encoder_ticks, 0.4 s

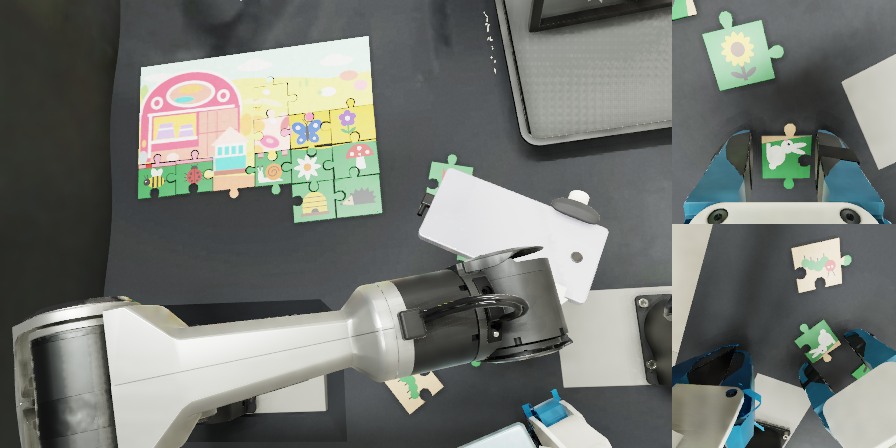R joints 133 71 -42 -9 63 159, -84 -101 38, 12 11 -99, 92 37 15, 0. L joints -82 99 -72 0 67 83, 33 -66 20, 5 -6 -100, -50 -87 3, 56. Camera 1 0 703, 23 14 -96, -9 -98 -16
3558,2858,1575,1940,2770,3857,0,1121,3172,1229,2051,2806,2991,56

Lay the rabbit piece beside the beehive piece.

3558,2859,1575,1940,2770,3857,0,1120,3196,1216,2039,2816,3001,57
